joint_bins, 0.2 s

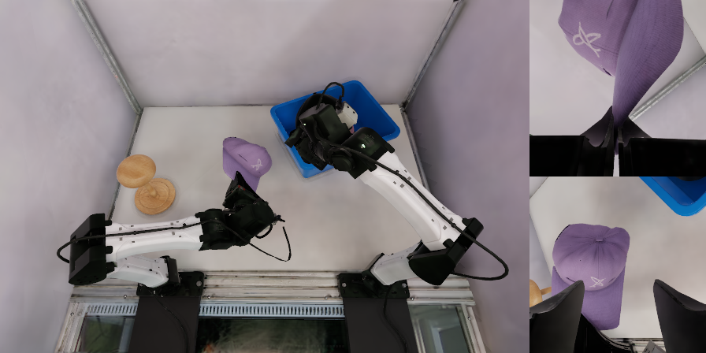R joints 43 81 96 -60 22 68, 290 -79 332, 73 17 -66, -31 -77 -55, 65. L joints -73 74 49 -18 -62 91, 243 87 257, 94 -7 -32, -20 65 -73, 2. Camera -177 -7 965, 51 3 -86, 1 -100 -3

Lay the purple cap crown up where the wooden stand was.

119 116 117 134 121 109 188 132 130 106 154 120 105 0
